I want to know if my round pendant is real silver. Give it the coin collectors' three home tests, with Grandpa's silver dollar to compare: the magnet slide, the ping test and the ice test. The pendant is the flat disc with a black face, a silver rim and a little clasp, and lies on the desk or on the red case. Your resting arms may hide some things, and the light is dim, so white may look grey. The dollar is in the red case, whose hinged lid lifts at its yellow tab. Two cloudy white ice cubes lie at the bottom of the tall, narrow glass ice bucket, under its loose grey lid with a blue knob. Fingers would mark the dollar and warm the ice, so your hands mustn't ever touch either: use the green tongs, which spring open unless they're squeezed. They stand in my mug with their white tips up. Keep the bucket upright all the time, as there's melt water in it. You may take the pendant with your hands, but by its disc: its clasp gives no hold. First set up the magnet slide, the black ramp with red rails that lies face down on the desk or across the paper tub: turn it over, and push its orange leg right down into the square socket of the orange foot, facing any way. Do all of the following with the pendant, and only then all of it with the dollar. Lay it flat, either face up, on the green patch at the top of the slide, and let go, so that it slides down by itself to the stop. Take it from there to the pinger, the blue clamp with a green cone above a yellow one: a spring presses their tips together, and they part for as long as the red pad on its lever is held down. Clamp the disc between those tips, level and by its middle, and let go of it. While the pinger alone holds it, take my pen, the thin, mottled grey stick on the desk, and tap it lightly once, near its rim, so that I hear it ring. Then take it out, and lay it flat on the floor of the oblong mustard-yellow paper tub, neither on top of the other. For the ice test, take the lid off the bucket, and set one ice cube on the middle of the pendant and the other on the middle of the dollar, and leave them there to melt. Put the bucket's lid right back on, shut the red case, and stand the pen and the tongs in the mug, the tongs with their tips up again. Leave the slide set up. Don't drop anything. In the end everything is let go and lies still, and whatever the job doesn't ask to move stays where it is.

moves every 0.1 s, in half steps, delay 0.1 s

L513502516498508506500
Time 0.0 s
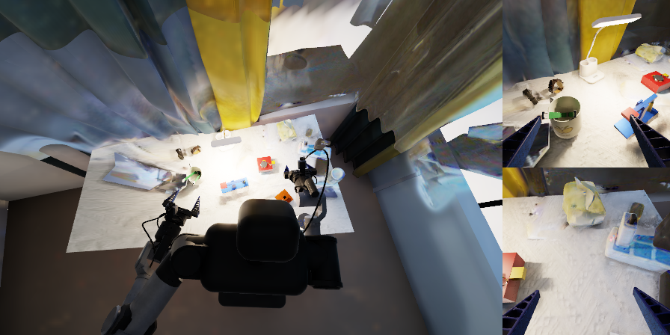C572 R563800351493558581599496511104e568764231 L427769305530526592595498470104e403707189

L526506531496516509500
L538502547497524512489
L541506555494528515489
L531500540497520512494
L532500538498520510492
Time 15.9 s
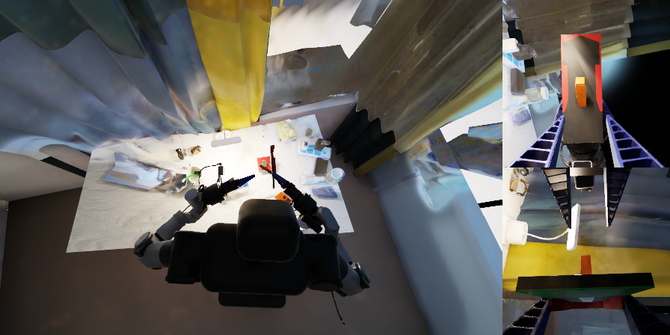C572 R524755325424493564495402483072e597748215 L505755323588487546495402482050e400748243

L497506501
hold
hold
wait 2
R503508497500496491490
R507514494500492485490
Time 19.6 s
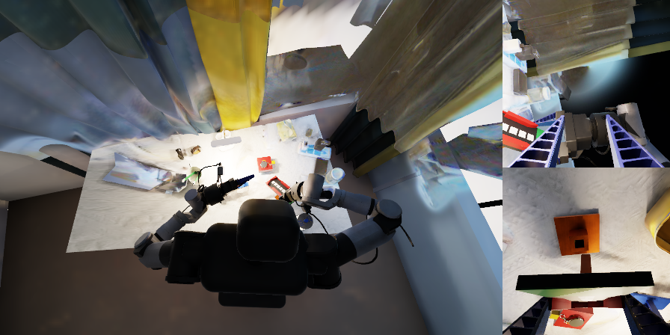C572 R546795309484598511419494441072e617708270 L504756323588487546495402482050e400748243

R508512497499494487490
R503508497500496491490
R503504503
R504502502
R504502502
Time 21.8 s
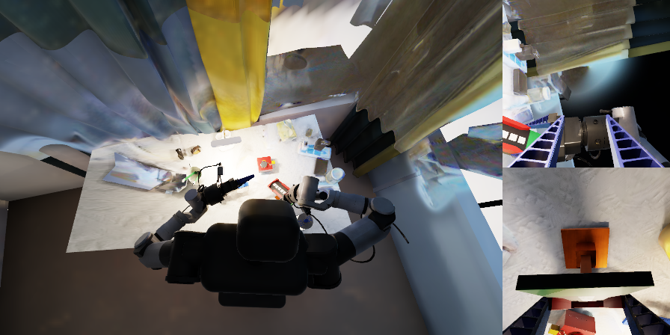C572 R548801308492599511421500439072e615713272 L504756323588487546495402482050e400748243

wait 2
R498510499
R500518500
R499516497
R498512499
R498512499
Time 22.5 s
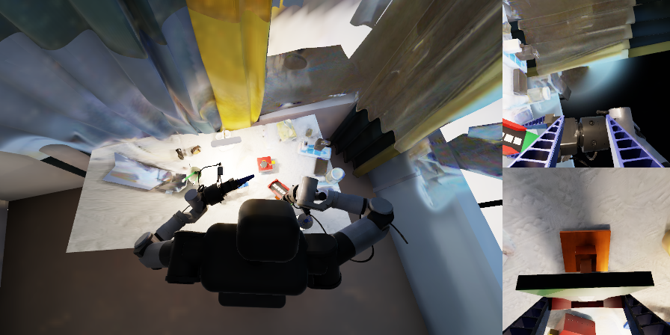C572 R548804308492599511421500439072e614714272 L504756323588487546495402482050e400748243

R500514500
R499514497
R498512499
R498508499
R501506498
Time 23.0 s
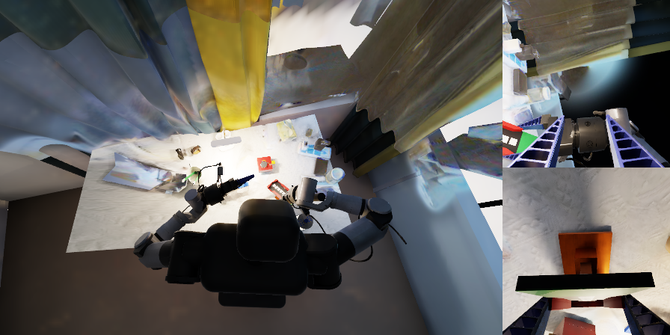C572 R548806308492599511421500438072e614716272 L504756323588487546495402482050e400748243

R501506498
R501506498
R502506496
R502506496
R502506496
R502506496
R501506498
R502506496
R502506496
R502506496
R502506496
R502506496500502500527
R502506496500502500527
R500504496498500499523
R498502499499500502505
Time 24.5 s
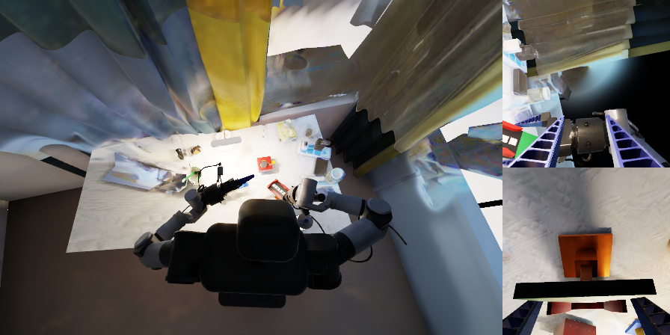C572 R548807308492599511421500439095e614716271 L504756323588487546495402482050e400748243

hold
hold
hold
R493478510
R484458521
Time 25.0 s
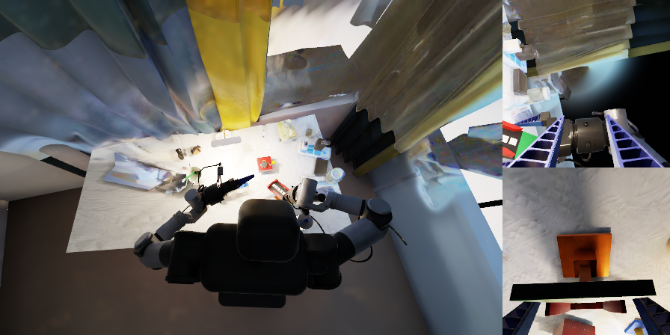C572 R548807308491599511421499439098e614716272 L504756323588487546495402482050e400748243

R471452542501488498500
R461460549501478498500
R478476541503488499500
R481492538502482496492
R475502543498470495492e462490547
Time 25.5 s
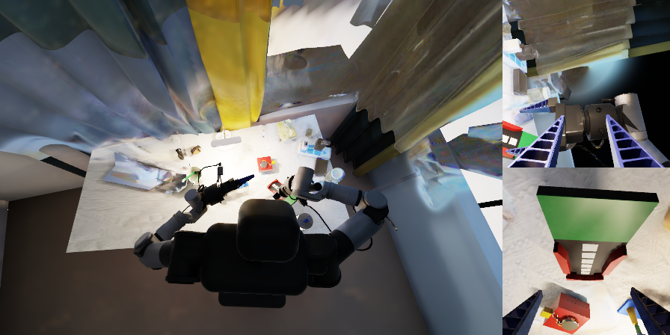C572 R541798317491599510429501430096e609714280 L504756323588487546495402482050e400748243

R469502552498466495490e455486553
R472502553498466495494
R471502553498468495492
R472504553500468496494
R471504553500468496491
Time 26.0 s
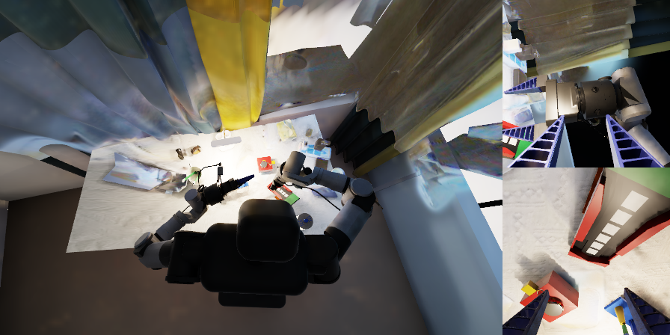C572 R534799329493600505455502411082e597713291 L504756323588487546495402482050e400748243

R472504553498468495494e440486542
R472502553498466495492e437484540
R475502557501468494494
R474502550498470495492
R476502544498474495494
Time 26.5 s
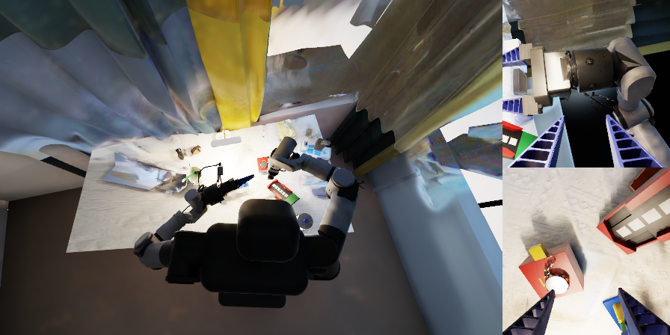C572 R526800342496600502486501401070e582712300 L504756323588487546495402482050e400748243

R483500534500482496500
R487500525499486497495
R490502522499486497495e459486513
R489502519499488497500e462484512
R494500519502490496500
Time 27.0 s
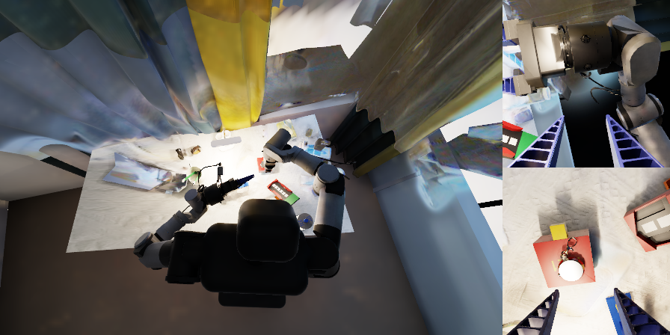C572 R521801350498600500503500400061e570711304 L504756323588487546495402482050e400748243

R494500515501492498500
R493500510498492499500
R493500510498494499500
R493498512500494500500
R493498512500492500500
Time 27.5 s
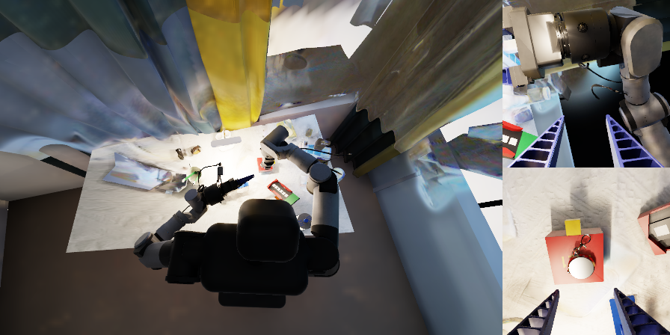C572 R520801353500600500511500401061e563711305 L504756323588487546495402482050e400748243

R493498506
R495498502e490490502
R498498499e495490502
R504500502
hold
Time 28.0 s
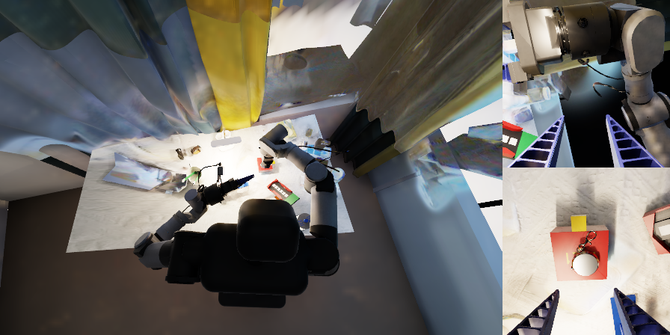C572 R519801354500600500514500401061e560710306 L504756323588488546495402482050e400748243

hold
hold
R500520500
R504538502
R506550501
R506552502
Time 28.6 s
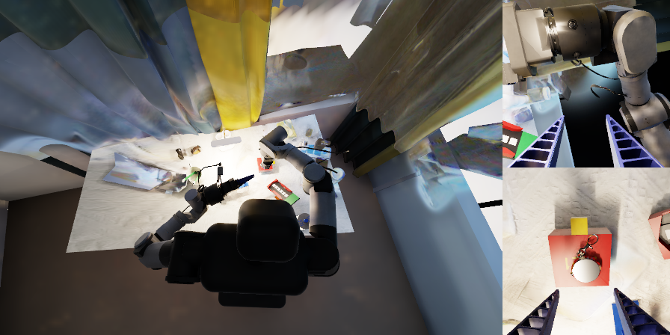C572 R519806355499600500514500401061e559713305 L504756323588488546495402482050e400748243

R504544500
R504534500
R502518501501502498460
R501506498501502498460
R500500500500500500460
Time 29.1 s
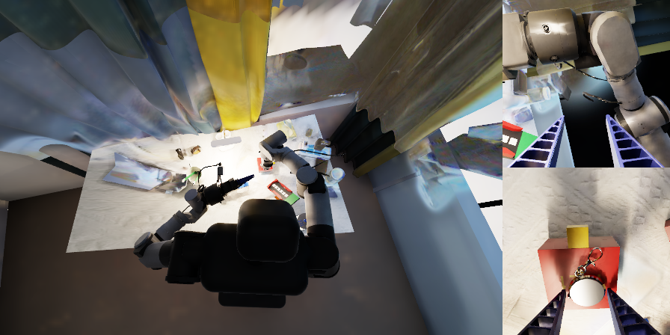C572 R520814355500600500513500401043e554718304 L504756323588488546495402482050e400748243

R500500500500500500463
R500500500500500500463
R498500499500500500463
R500474500
R500450500
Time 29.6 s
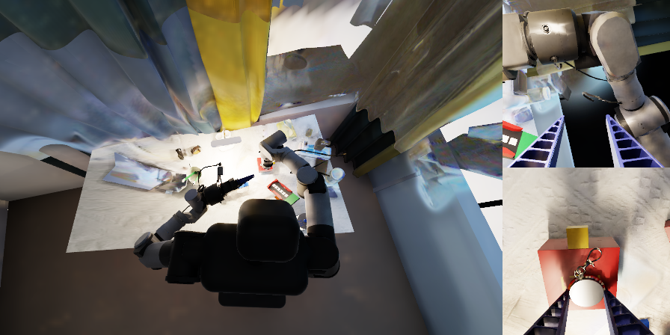C572 R520813355500600500513500401038e555717304 L504756323588488546495402482050e400748243

R509444484496508494490
R516452463494518489490
R523468453494524484490
R529480449495526482490
R529484447493526482490e515462505
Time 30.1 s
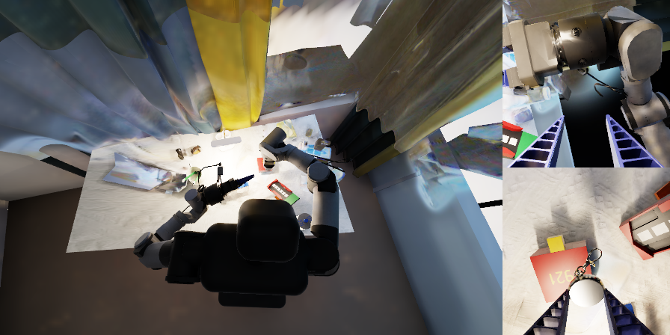C572 R524802348509599495496496400038e563709306 L504756323588488546495402482050e400748243

R531482448493526482490e511458505
R532482451495526482490
R534484447492526483490
R532484446492528483490
R531482448493528482490e498462504
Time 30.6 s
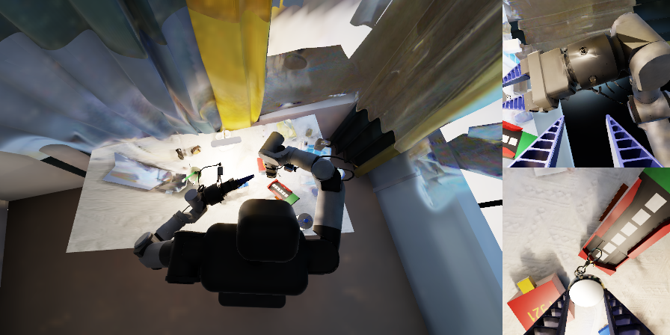C572 R533798334522596484468492406038e567702306 L504756323588488546495402482050e400748243

R529482447493526482490e494458504
R533482453494526480490
R533484449493528482490
R531482448492528483490
R530482450492528483490
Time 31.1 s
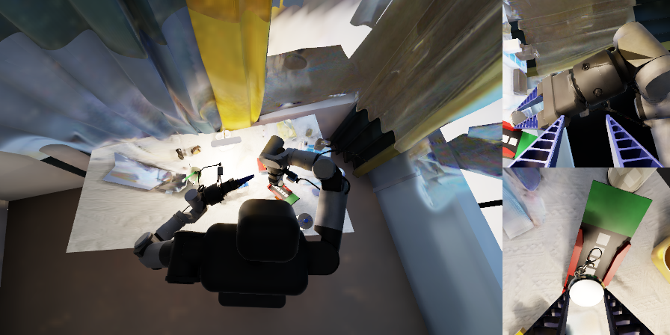C572 R540794320531590471443493418038e568695306 L504756323588488546495402482050e400748243

R527486457494524484490e503478499
R520490469496516489490e500480500
R517490477498512490490
R515492476497512492490
R513492480496512494490
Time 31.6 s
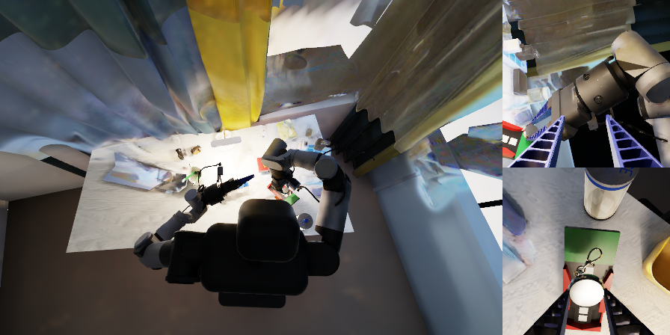C572 R546791311535585461428497431038e569692306 L504756323588488546495402482050e400748243

R512494483498510495490
R507496488498506495490
R506496487497504497490
R505496489499506497490
R507494488500508496490
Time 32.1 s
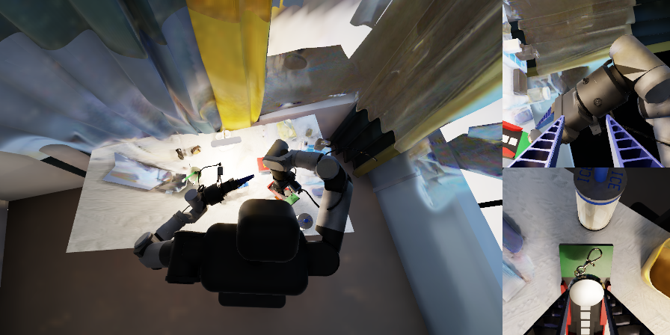C572 R548790307535583457423499436038e570692306 L504756323588488546495402482050e400748243

R507494488498506495490
R506496492
R502500496
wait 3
R505512493
R509522489
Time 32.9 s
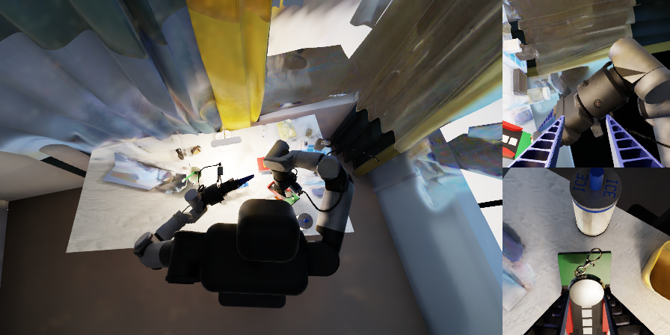C572 R549790305536582455421500439038e571691306 L504756323588488546495402482050e400748243

R512524488
R510518491
R507510494
R506508496
R506510496
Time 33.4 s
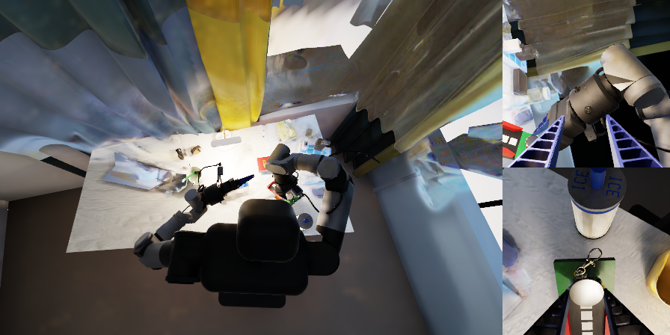C572 R551794303536582455421500439038e572694305 L504756323588488546495402482050e400748243

R507512494
R507512494
R507512494
R504508495
hold
